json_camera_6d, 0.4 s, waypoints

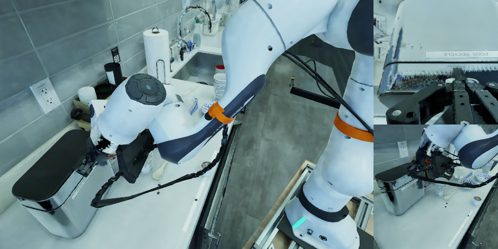R -272 114 561, -60 51 62, -23 63 -74, 0. Camera 650, 0 -77 -64
{"arm": {"position": [-0.272, 0.114, 0.561], "rotation": [0.766, 0.589, 0.257, -0.232, 0.627, -0.744], "gripper": 0.000}}

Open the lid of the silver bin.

{"arm": {"position": [-0.277, 0.105, 0.549], "rotation": [0.769, 0.583, 0.263, -0.221, 0.628, -0.746], "gripper": 0.000}}
